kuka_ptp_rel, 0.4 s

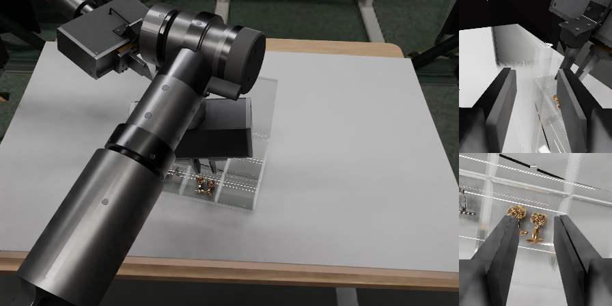R joints 158 -110 -123 -37 25 88 -23, 559 47 60, 21 18 -96, 86 -51 10, 19. L joints -112 -53 139 -101 -96 23 55, 558 177 142, 41 -88 -25, -89 -44 8, 23. Camera 380 -334 585, 32 56 -76, 88 -48 2

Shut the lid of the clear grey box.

R: PTP_REL {A1 0.69, A2 -0.45, A3 0.06, A4 -0.37, A5 -0.05, A6 1.37, A7 -0.10}
R: GRIP(31.8)
L: GRIP(22.3)
